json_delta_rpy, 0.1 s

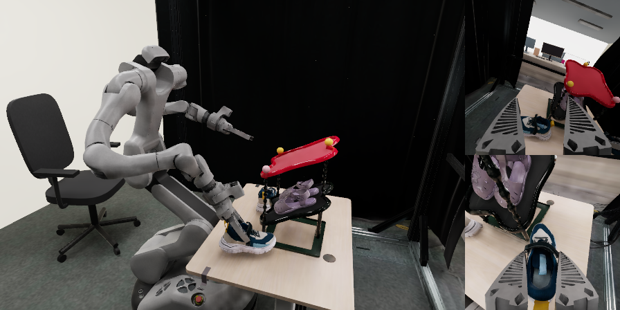R 487 -199 105, 50 22 -84, 41 -91 0, 82. L 359 269 346, 94 2 -35, 14 -94 31, 118. Camera 780 -1136 786, -32 88 -34, 94 34 0

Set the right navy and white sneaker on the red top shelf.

{"right": {"position": {"x": -11.0, "y": -3.1, "z": 1.3}, "rotation": {"roll": 0.1, "pitch": 0.6, "yaw": 3.6}, "grip": 0.59}}
